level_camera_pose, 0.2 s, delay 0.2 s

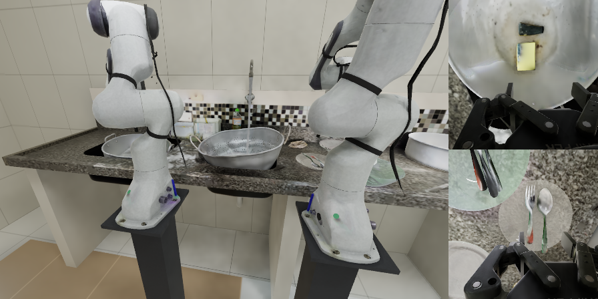R 491 283 887, -3 100 2, -100 -3 -3, 60. L -510 324 1146, 2 100 4, 37 -5 93, 88. Camera 628, 0 37 93, 100 0 0
R623571472497600502400497497060 L372581537502600504537495593088

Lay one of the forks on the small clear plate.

R624572472500600501400500499060
